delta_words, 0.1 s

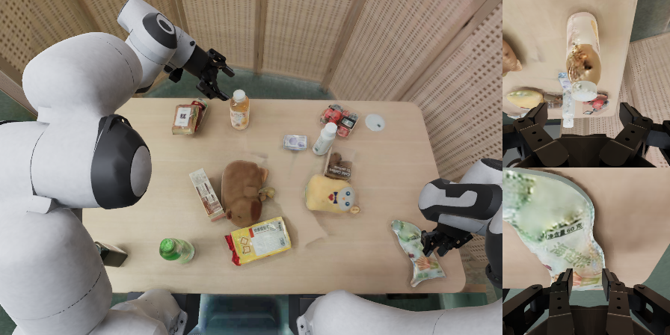R 553 843 63, 0 87 -49, 100 1 2, 35. L -65 696 542, 70 70 -13, 16 1 99, 85. Camera 900, 1 93 36, 100 -1 0

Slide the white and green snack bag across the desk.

R left 54 up 46 away 3 tipaway 1 tipright 1 open 8 L right 32 down 32 near 6 tipaway 1 ccw 1 open 1
